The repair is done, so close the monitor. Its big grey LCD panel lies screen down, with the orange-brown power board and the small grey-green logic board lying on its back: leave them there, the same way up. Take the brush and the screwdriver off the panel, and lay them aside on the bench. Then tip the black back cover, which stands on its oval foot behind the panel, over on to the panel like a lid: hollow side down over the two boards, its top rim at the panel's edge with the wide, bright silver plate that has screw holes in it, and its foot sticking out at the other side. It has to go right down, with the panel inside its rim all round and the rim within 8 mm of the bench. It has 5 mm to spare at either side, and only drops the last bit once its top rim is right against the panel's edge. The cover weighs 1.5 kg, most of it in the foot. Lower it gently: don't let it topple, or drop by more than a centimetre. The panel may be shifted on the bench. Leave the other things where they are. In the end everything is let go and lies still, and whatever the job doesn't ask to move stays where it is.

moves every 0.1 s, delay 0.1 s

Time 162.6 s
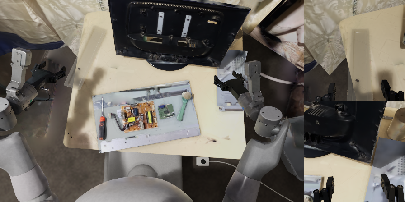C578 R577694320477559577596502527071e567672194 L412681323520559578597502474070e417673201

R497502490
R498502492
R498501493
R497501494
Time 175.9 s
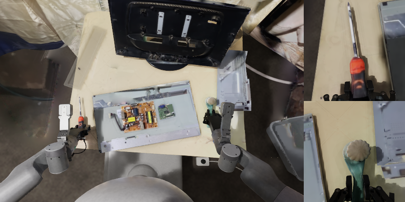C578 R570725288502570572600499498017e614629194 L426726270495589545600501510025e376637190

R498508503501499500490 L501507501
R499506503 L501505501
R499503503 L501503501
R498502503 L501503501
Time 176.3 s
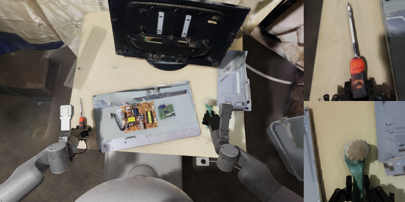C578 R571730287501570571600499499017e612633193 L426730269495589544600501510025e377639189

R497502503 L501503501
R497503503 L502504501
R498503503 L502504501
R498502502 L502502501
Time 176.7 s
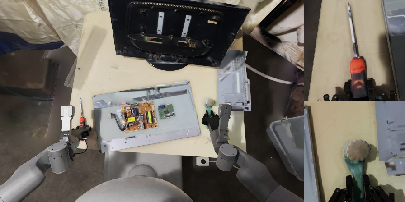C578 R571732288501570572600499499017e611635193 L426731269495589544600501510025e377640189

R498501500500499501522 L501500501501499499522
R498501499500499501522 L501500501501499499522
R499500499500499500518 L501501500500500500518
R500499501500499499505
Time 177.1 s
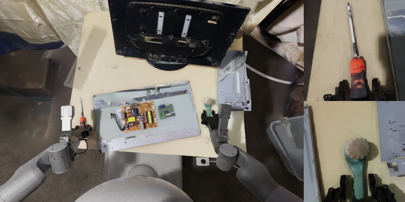C578 R570732288500570572600500499035e611635193 L426732270495589545599500510043e378640189

hold
hold
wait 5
R499490504501500500507 L500488507500500500506
R499481508501500500507 L500477515500500500506
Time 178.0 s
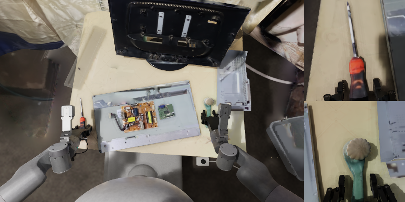C578 R570732288500570572600499500039e612634193 L426731270495589544599500510046e378640190

R501471516501500501513 L502467533502502499508
R503466521501500501510 L504465543503504499505
R507470525502498500508 L504469544504505499500
R509477525502497500500 L506477539504505499500
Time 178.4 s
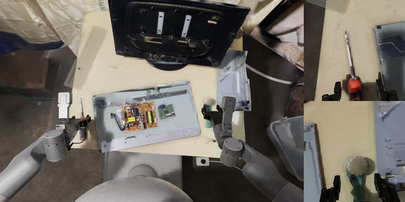C578 R571722294499570572600500500053e614629196 L427720282498589545600499507054e377641195

R511481524501497500500 L505482536503504499500
R509486518 L504488525502503499500
R510486519502499499500 L504487525503503499500
R510486521502498500500 L506486528502504499500
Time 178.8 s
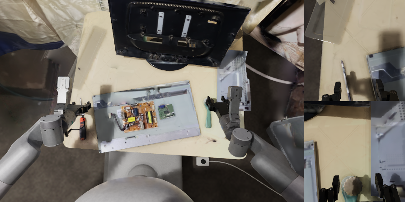C578 R574715301497569572600500504055e616625199 L428714294501587549600498501054e379645201

R513483526502497500500 L506483534503505498500
R511488519 L504487524502503498500
R511486519502498499500 L503487524502503499500
R510485521502497500500 L505485529502505499500
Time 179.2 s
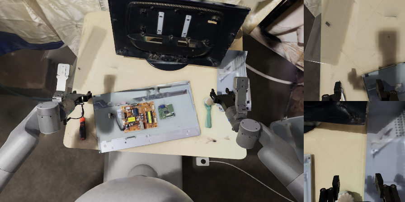C578 R577710309494568573600500508055e617623202 L430709305505586551600496496054e380647208

R514482526502497500500 L506482534503505499500
R510487519 L504487524503503499500
R510486519502499500500 L505486523503504499500
R509484521502497500500 L507483526502506499500
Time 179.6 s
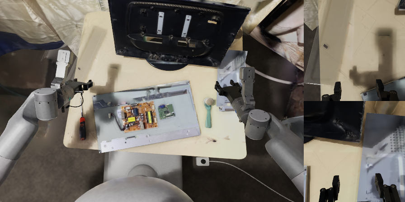C578 R581705316491568573599500513055e617622204 L432703316510584553599495489054e382649215

R512480525503497500500 L507479532504506498500e499490526
R510485519502498500500 L505485523503504499500e496488519
R511479523502496500500 L505479528504507500500
R512471530503493500500 L512470539505512498500
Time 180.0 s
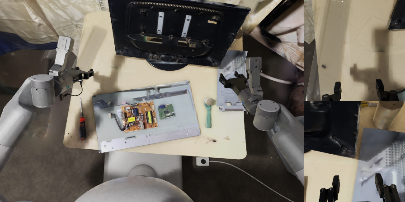C578 R584701323488567574599500516055e617622205 L434697325514582556598494483054e382647222

R514462535505492500500 L514460546508514496500
R512460534505491501500 L516459544508515496500e498474532
R509458531505490501500 L516460538508516497500e497471530
R508457529505489501500 L513458536509516497500
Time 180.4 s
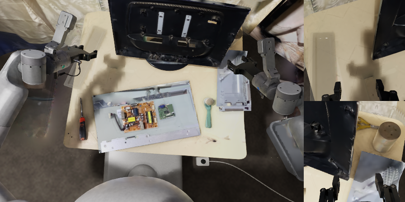C578 R588687335476564573595500532055e617622210 L442682343533575558591492459054e383639236

R505456527505488501500 L514460531509516497500
R503454525505488501500 L515461528509515497500
R501452523505487501500 L516462526508516496500
R500451522506486501500 L516462525508516496500
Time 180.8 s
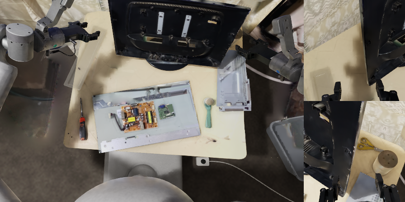C578 R589670344461560570587498549055e616623218 L449666355550565557578494438054e384630246

R499452521506487501500 L516462525508515497500
R498452521506487501500 L517463524508516496500
R498456519505488501500 L515464523508515496500
R498460517505490502500 L513467522507514497500
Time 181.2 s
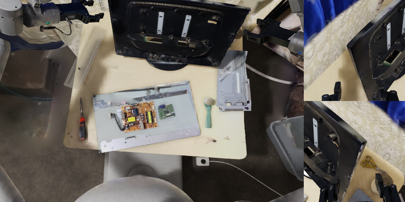C578 R588655350449556565576496564055e614623227 L455653363565556551562498422054e389624255

R498469513504492502500 L511474516505510498500
R499477510503494501500 L508481512504507498500
R499487506502497500500 L503491506502504499500
R499494503 L501497503
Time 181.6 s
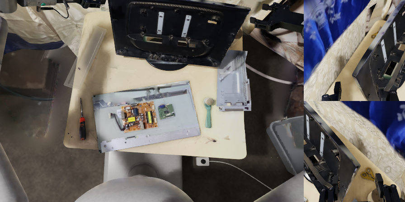C578 R588644355440553560568494573055e610621237 L460643370575550544549503413054e397618264

hold
hold
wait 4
R495504506 L506505504
R490509511 L511509509
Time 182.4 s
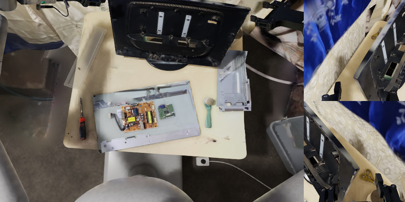C578 R588642356440552560567493573055e609621239 L460642371575550543548503413054e399617265

R491507508 L509507506
R494506507 L507505506
R495506508 L507505507
R492507508 L509506506
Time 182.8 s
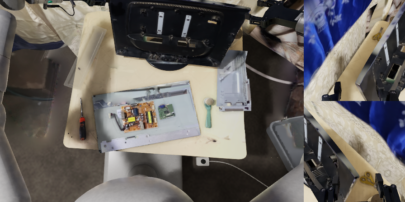C578 R585645359440552560567493574055e608622241 L463645373575550543548503412054e402617267

R494505506 L506505506
R496504505e500496502 L504504505
R497504504500500500491e501495502 L504502503500500500492
R499504503500501499491 L504502502500500500492
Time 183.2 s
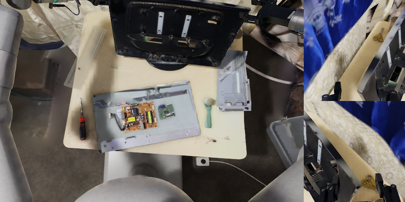C578 R581647361439552560567493574055e606622243 L466647376575550543548503412054e406617269

R499503503500501500494 L505502503500500500494
R496504503 L505503503
R496504503 L504502502
R498502501 L501501501
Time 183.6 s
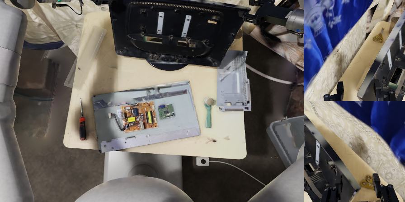C578 R581648363440552560568493573047e606622244 L468648377575550543548503412047e408617270

hold
hold
hold
R498498494501499499489 L501499494502501500489
R496496488502497498489 L502497488503503501489
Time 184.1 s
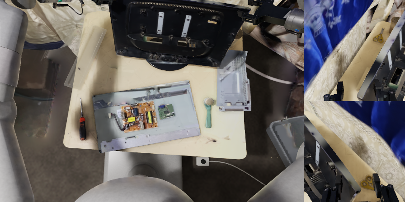C578 R580648363440552560567493574045e606622244 L469648377575550543548504412045e408618270

R496496484503497498492 L501496482503504501491
R495496482503497498500 L501495480503505501500
R494496479503496497500 L501495478503506501500
R494496477504495496500 L501495476503506501500
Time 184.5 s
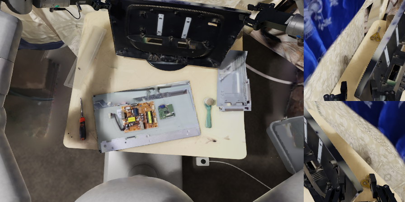C578 R579647358439551561565488575036e609622238 L468646371576549542544508411036e402619266

R494497476504495496500 L501496474504507501500
R494498475504495497500 L501496473504507501500
R494499474504495497500 L501498472504506501500
R494500473504496497500 L501498472505506501500
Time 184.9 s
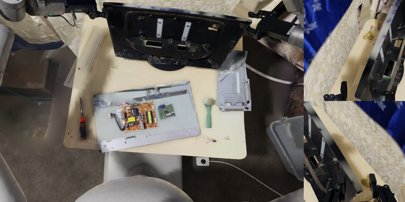C578 R578644348439550561559479578036e615619227 L467644361578548539536516408035e393620260

R494501473505497497500 L501499473504506500500
R495502473505497497500 L500500473504505500500
R496504474504497498500 L500501474504505499500
R497505476504498499500 L499501475504504499500
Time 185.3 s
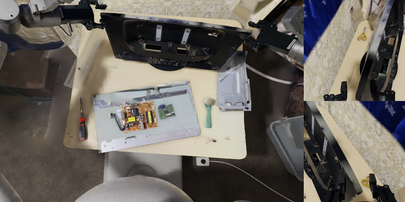C578 R577643338438547563555470577036e619612216 L466643351580546537530523407035e386621253

R497505477504499499500 L499502477504503499500
R497506477504499498500 L499503478504504499500
R497507478503499498500 L499503479503503499500
R497507479503499499500 L499503480503503499500
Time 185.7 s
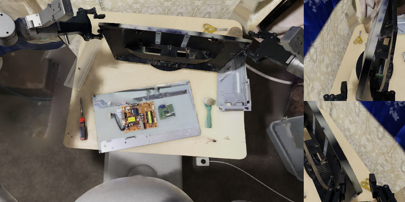C578 R576643330438542566554462575036e620601207 L465643343583542537526529408035e381622246

R498507480503499499500 L499504480503503499500
R498507481503499499500 L499504482503502499500
R499507487 L499503488
R499507489500500499500 L499503490501501500500
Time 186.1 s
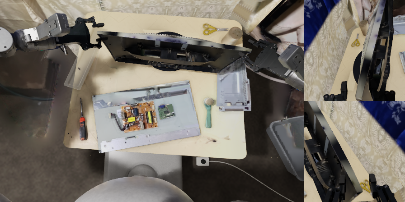C578 R575643324437538568553457573036e619592203 L465644336584540536524533409035e377622240

R498505490501500500500 L499502491502501500500
R498505490501499500500 L499502491502501499500
R499504492 L500502493
R499504493500500499500 L500502493500501500500
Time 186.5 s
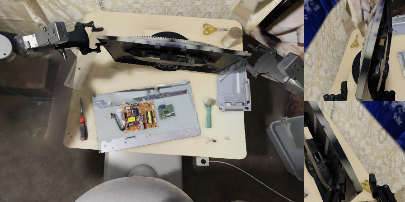C578 R575644321437537569553455572036e619588201 L464644333585538537523535409035e376622237

R499504493501500499500 L500501493501501500500
R499504492 L499502493
R499504492501499500500 L499502493501501499500
R499504495 L500501495
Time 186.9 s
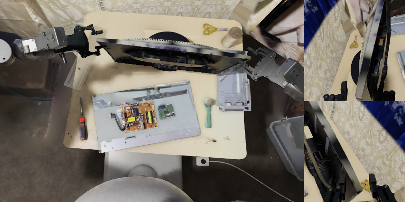C578 R575644318437535569553453571036e618586200 L464645331585537536522537410035e375622235

R500504497 L500501498
R499503498
R499503498499500499465 L501500499500501500465
R499503498499500499465 L500500499500501500465
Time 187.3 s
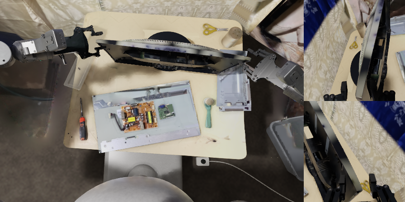C578 R575645318437535570552453571032e618586200 L464645330586537536522537410031e374622235

R499503498499500500474 L501500498500500500473
R499502498499500500474 L501500498500500500473
R499502498499500500474 L501501499499500500473
R499502499
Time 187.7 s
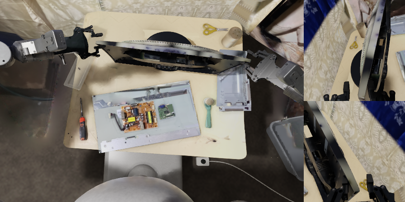C578 R575645318438536570552453571027e618585200 L464645330586537536522537410028e374622234

R499502499
R499502499
R499502499
R499501499
R499501499
R499502499
R499502499
R499501499
R499501499
R499502499
R499502499
R499501499
R498502495502500500490 L501501494502501500490
R496503491504499500490 L501501489504502499490
R495504484505499500490 L500503481505503499490
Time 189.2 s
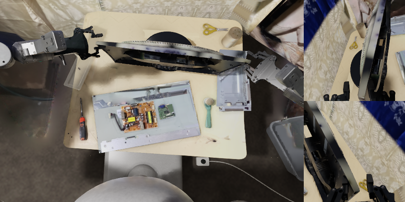C578 R575645317438534571553451570027e617584199 L464645329586536536522538410028e374622233

R494506479506498499490 L499504476505503499490
R493508475506497499490 L498506470506504500490
R491510474506497499490 L496507467507504500490
R489512474507496499490 L493508465507503499490
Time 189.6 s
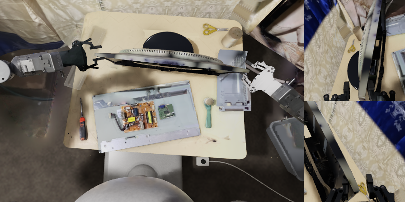C578 R574647309437528573551444565027e616581197 L462647320588532536519545413027e371620225

R488513475506495499490 L492509464507503499490
R491509485503496499490 L495505478504502500490
R491509486503495498490 L495506479504501501490
R489511482505494497490 L492508472506501500490
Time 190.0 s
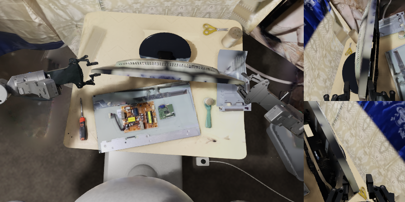C578 R571650301435523572546437562026e616580196 L460651308589529536517552416026e367615216

R490509487503496499490 L494506478504501500490
R500500500500500500490 L500500500500500500490
R500500500500500500490 L500500500
R499500498503499498490 L499502497
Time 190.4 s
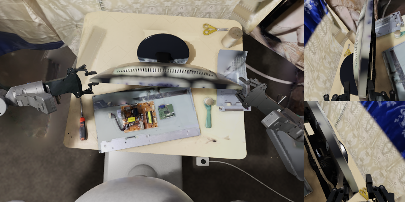C578 R571652299434523571545436562025e616580196 L459652302589528536516554418026e366611211

R498499498 L498502497
R499499500
hold
R498501496502499500490 L499502495502501501490
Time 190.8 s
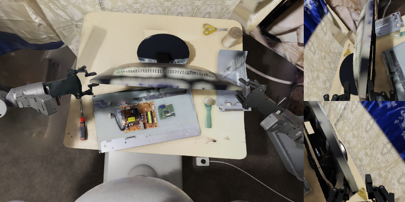C578 R571652298434523571544435562024e616580196 L459653302589528536517554418026e366611211

R498503493503498499490 L499504491503502501490
R498504491503497499490 L500505488503502501490
R498506489503497499490 L500505487503502501490
R498507488503497498490 L499506485503502501490
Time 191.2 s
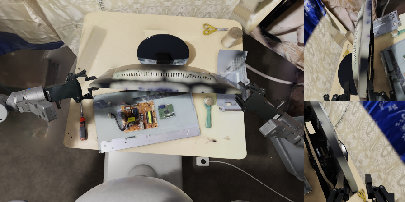C578 R570653296433521571542433560024e616581196 L458654299589527535515557419025e366610210

R497508488503496498490 L499506483504501501490
R497510487503495498490 L498507482504501501490
R496511487504495498490 L497507482504501501490
R496511488504495498490 L497507482504501501490
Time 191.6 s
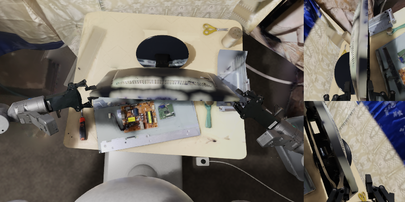C578 R569657290429519568537428559024e617582196 L458658292589528535512561422025e366606206

R496511489503495498490 L497507481504501501490
R496510490503495498490 L497507481504501501490
R495510491503496497490 L496507482504501501490
R495510492502496497490 L496507483504501501490
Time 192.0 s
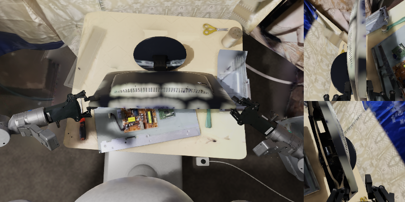C578 R568661285426519564531425558024e617585196 L456662284589528536510566425024e366602203

R495510493502496497490 L496507483504500502490
R496510493503495497490 L497508484504500502490
R496509494503495496490 L497508484503501501490
R496509495502496496490 L497507485503501501490
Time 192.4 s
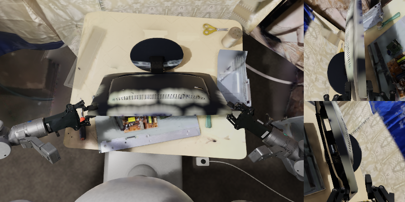C578 R566666282423520560524422557023e618587197 L455667277588529538508570429023e366598201

R496509495502496497490 L497507485504500501490
R496510494502496497490 L497507485504500501490
R496510495502496497490 L497508486503500501490
R497511495502495497490 L498508486503499501490
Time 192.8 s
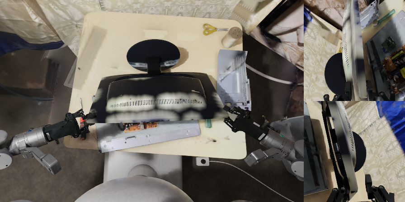C578 R564669279421522557518419556023e618589198 L453671272587529539506574432022e367596199

R497511495502495496490 L498508487503499501490
R497510496502496497490 L498507487504499500490
R497509498503497497490 L498507487504499500490
R497509498503497497490 L497508487504499500490
